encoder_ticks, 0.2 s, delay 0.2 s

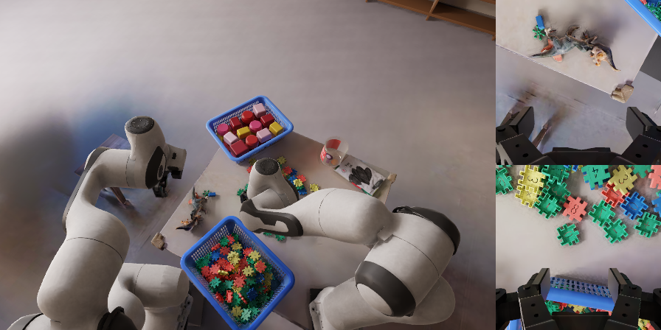R joints 28 -8 17 -150 12 143 23, 299 -1 153, -5 7 -100, -53 -85 -3, 55. L joints 0 -41 -1 -153 1 113 46, 333 306 309, 2 2 -100, -100 4 -2, 85. Camera -119 24 1217, 51 1 -86, 4 -100 1
2367,1962,2240,339,2180,3677,2304,55,2044,1580,2042,305,2054,3334,2572,85

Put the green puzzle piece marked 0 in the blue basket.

2371,2179,2225,395,1973,3825,2417,55,2044,1580,2042,305,2054,3334,2572,85
